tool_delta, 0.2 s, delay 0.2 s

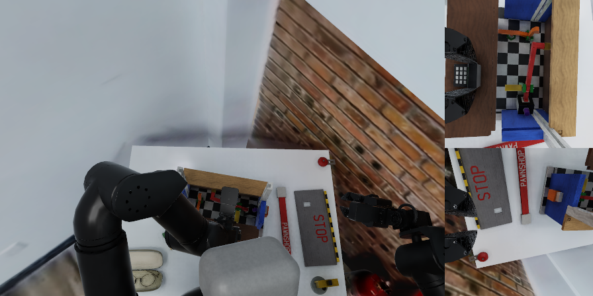R 404 1019 271, -29 86 41, 15 -38 91, 20. L 32 1070 190, 7 97 24, 99 -3 -16, 36. Camera 1248, 2 91 41, 100 -2 0

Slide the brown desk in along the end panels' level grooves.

R500500500500500500501 L508502505500499499464
